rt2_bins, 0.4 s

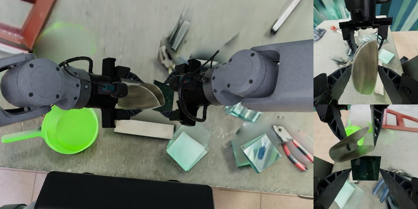R 260 -21 152, 0 61 -79, 100 -3 -3, 69. L 252 39 174, 16 -68 -71, -99 -10 -12, 57. Camera 93 -16 903, 19 2 -98, 9 -100 0

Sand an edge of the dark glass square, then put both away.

0 131 126 130 132 124 135 167 126 125 131 124 128 130 203
